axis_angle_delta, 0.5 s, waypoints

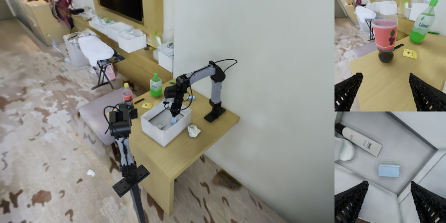R 137 -86 138, 13 10 -99, 58 -82 -1, 86. L 389 135 117, 73 -56 -40, -62 -78 -3, 93. Camera -546 628 1040, 54 -51 -67, -68 -73 0

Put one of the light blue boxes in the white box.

right position: 0.4 0.3 -3.9; rotation: 0.01 -0.74 -0.67 1.9
left position: 2.9 -1.3 1.3; rotation: -0.70 -0.71 -0.05 13.6; gripper: 9.4
